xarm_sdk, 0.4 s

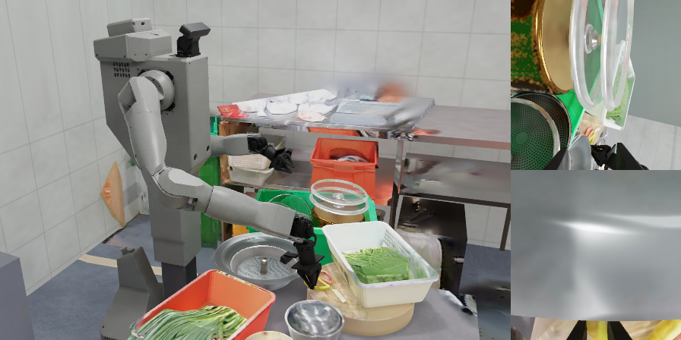R 682 -317 80, 21 0 -98, 35 94 7, 13. L 439 277 265, 86 -36 -37, 35 -11 93, 29. Base. Camera 970 -1719 1010, -31 89 -34, 94 33 0
right.set_servo_cartesian([682.0, -316.9, 80.1, 175.6, 11.1, 158.8])
right.set_gripper_position(120)
left.set_servo_cartesian([439.0, 276.8, 265.5, 111.5, 1.6, 67.9])
left.set_gripper_position(276)
base.move(0.0, 0.0, 0.0)

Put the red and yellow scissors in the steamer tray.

right.set_servo_cartesian([688.6, -330.3, 80.9, 175.4, 10.9, 158.6])
right.set_gripper_position(0)
left.set_servo_cartesian([439.0, 276.8, 265.5, 111.4, 1.6, 67.9])
left.set_gripper_position(283)
